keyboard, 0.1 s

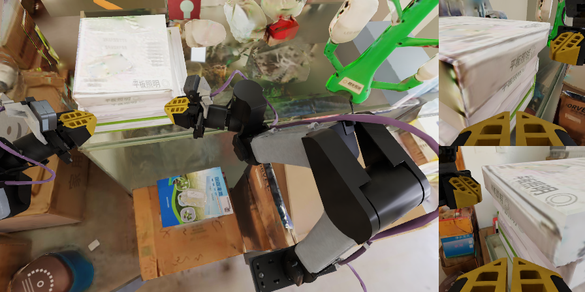R -61 457 292, -98 7 17, 17 3 99, 0. L -226 456 253, 75 6 66, 67 -3 -75, 0. Camera 615, 11 91 41, 99 -12 0

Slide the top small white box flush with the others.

L> r1
